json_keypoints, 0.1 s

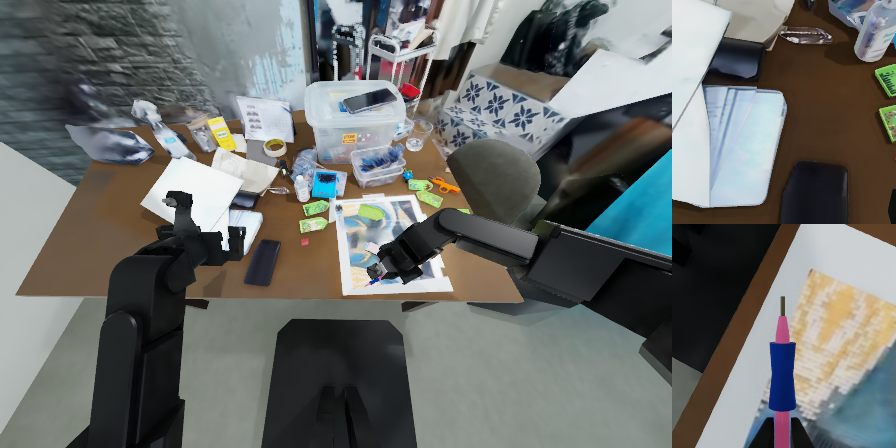R 370 -105 54, -18 31 -93, 88 48 -1, 7. L 420 281 202, 77 1 -64, 0 -100 -1, 99. Base. Camera 219 23 591, 50 0 -87, 2 -100 0
{"right": {"points": [390.7, -142.2, 166.5, 357.7, -111.6, 54.5, 381.5, -98.7, 54.2]}, "left": {"points": [328.6, 279.8, 279.5, 420.7, 220.9, 202.1, 420.3, 340.1, 202.7]}, "base": [0.0, 0.0, 0.000]}

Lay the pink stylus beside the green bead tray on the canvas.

{"right": {"points": [393.2, -142.3, 168.6, 364.0, -110.1, 56.3, 381.6, -100.5, 56.3]}, "left": {"points": [328.5, 279.7, 279.4, 420.8, 220.9, 202.0, 420.2, 340.1, 202.7]}}
